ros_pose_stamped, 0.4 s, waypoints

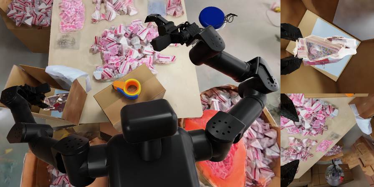R 546 -81 589, 56 55 -61, 64 19 75, 95. L 408 592 171, 2 -7 -100, -98 -21 0, 30. Camera 3 27 1342, 30 -4 -95, -15 -99 0
right_pose: {position: {x: 0.5456, y: -0.0812, z: 0.5887}, orientation: {x: 0.474, y: 0.764, z: 0.427, w: 0.103}}
right_gripper: {position: 0.0946}
left_pose: {position: {x: 0.4082, y: 0.5924, z: 0.1708}, orientation: {x: 0.777, y: -0.629, z: 0.027, w: 0.021}}
left_gripper: {position: 0.0301}

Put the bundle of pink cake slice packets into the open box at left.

right_pose: {position: {x: 0.5458, y: -0.0812, z: 0.5889}, orientation: {x: 0.473, y: 0.763, z: 0.427, w: 0.104}}
right_gripper: {position: 0.0943}
left_pose: {position: {x: 0.4078, y: 0.5891, z: 0.1636}, orientation: {x: 0.774, y: -0.633, z: 0.019, w: 0.018}}
left_gripper: {position: 0.0000}
